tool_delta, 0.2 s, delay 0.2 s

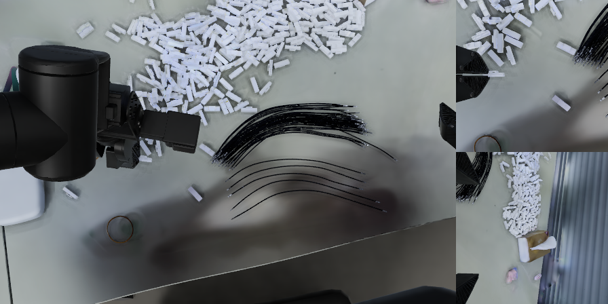R 329 630 277, -31 58 75, 92 -2 40, 108. L -160 806 230, 0 100 0, -15 0 -99, 4. Camera 842, 0 96 28, 100 0 0

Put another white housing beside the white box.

L497503497500500492496
